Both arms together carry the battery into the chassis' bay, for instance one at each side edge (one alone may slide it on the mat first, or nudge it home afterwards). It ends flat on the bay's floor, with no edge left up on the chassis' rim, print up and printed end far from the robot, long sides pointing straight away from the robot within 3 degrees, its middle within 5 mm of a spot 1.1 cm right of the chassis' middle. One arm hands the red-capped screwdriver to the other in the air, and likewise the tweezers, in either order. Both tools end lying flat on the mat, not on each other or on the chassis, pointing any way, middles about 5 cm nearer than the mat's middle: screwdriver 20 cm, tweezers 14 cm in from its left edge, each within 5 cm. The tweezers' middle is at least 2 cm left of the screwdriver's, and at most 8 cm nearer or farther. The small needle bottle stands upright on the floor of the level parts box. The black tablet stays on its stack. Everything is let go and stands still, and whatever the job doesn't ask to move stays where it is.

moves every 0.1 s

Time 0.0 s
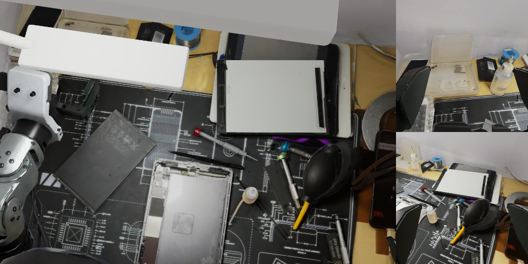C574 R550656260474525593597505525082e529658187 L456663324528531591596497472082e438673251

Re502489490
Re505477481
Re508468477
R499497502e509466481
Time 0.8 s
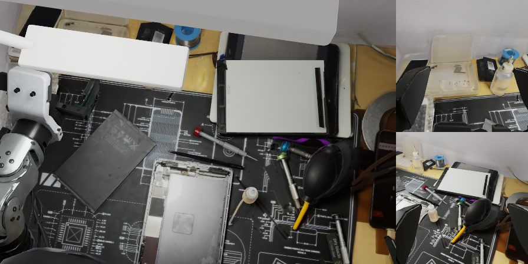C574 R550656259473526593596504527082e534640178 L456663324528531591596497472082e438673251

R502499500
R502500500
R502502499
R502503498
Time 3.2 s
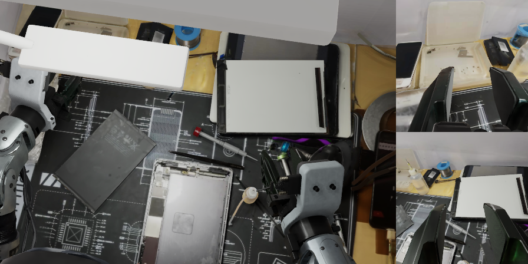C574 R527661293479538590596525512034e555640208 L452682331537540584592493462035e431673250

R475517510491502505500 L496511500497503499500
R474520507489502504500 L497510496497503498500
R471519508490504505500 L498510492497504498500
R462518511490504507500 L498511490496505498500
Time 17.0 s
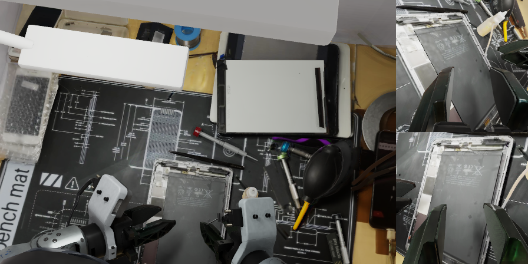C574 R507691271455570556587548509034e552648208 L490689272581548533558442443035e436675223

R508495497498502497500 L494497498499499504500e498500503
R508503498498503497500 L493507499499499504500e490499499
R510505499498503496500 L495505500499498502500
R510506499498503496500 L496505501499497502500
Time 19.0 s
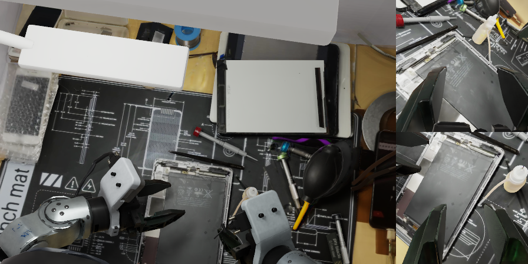C574 R513686269455576547588530537034e557636212 L494690279589541521538461416050e426674237

R508495501506482489500 L514501514517515498500
R507496502506482489500 L515500513517515498500
R506496503506481489500 L516501512517516498500
R505498503506481489500 L520501509517516498500
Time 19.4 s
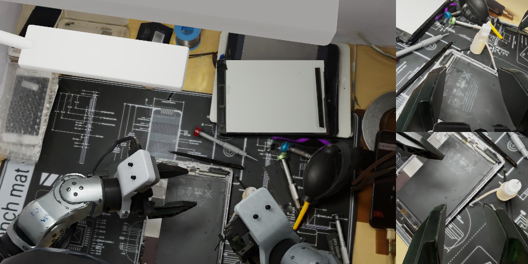C574 R515684269454578541580516558034e558633214 L500690283593535511519477405050e426673245

R505501502505482488500 L522501507517516499500
R504501501504488492500 L515501504512510499500
R503502501503492494500 L513500500508506500500
R502501502502494496500 L513499497506504500500
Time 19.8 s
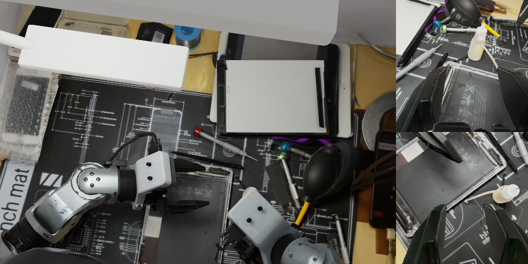C574 R516685269455581538571508570034e558631216 L506691283594533503507489401050e430672249

R501500503503494496500 L514497497506504499500
R502500503502495496500 L512497499505503499500
R502501502502496497500 L510497500505502499500
R502500503502497497500 L508496501504502500500
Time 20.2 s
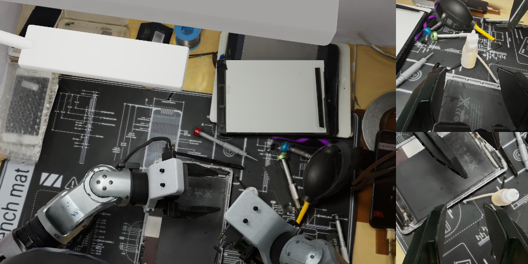C574 R515685269455582536568505574034e558631217 L510691281595532500502493400050e432672250

R502500503502497497500 L507497502504501500500
R501499503502497497500 L507497502504501499500
R502500502502497497500 L507497501504501499500
R502500502502498498500 L506496502504501499500
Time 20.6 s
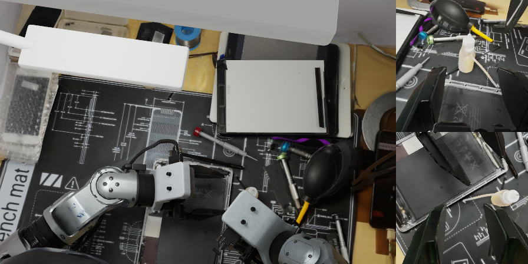C574 R515685269456582535565503576034e558631218 L512691280595532498500496400050e433673251

R502500503 L504496503
R501499503 L502496504
R501500502 L501496504
R501499503 L501496504
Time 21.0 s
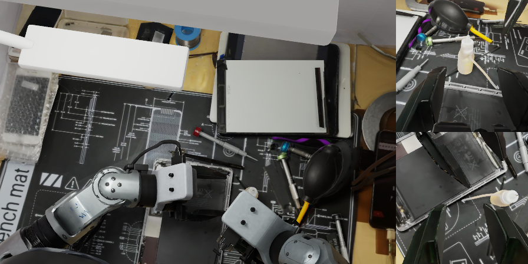C574 R516685269456582536565502576034e558631218 L513691280595532498499496400050e434673251

R501499502 L501496504
L501497504
L500497503
L500498502
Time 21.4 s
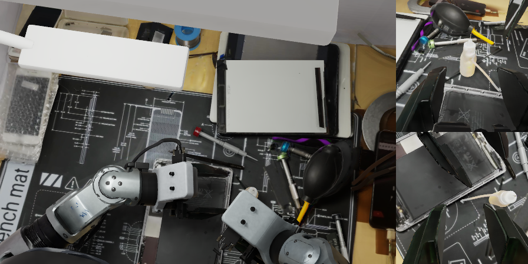C574 R516685270456582536564501576034e558631218 L513690281595532499499498400050e434673251

hold
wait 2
L508501500
L517503500
L523506499499500501494
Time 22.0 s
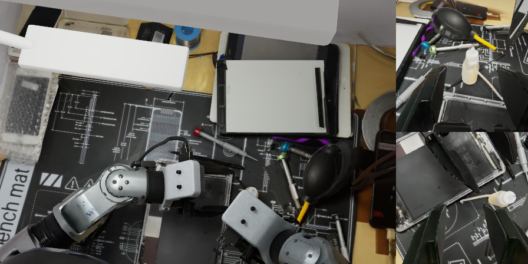C574 R516685270456582536565501576034e558631218 L517689281595531499500498400049e437673252

L523508498499500501494
L523508498499501501492
L523508499500501501495
L514507499500501501466
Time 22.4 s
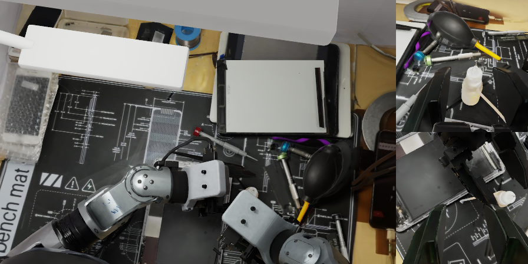C574 R516685270456582536565501576034e558631218 L525691281595531499500498400035e444672254

L506506498500500501468
L501504498500500501481
L501502498500500501492
L501502497499501501492
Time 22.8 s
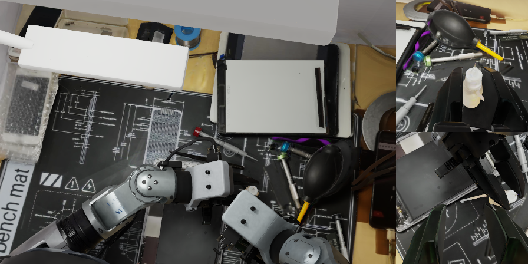C574 R516685270456582536565501576034e558631218 L526691282595532500500498400017e445672254

L500502497499501500492
L500502497
L500501498
L500502499
hold
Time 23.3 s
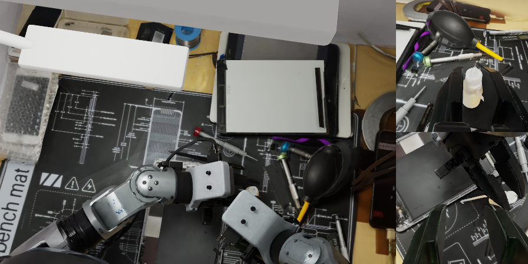C574 R516685270456582536565501576034e558631218 L526691281595531499500499400017e444672254

L493488500
L487474500
L488472500
R500499512499495499500 L483474508500495498490
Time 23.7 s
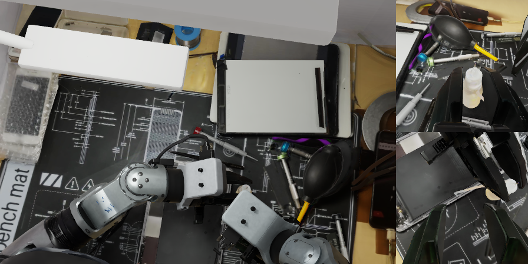C574 R516685270456582536564501577034e558632219 L522686281594534499500498400017e441672254

R501498524499490498500 L475482517500490498490
R503501526498489496500 L472483520501488498490
R506509521495489495500 L473482523501487497490
R505511521496488496500 L472482527501486498490
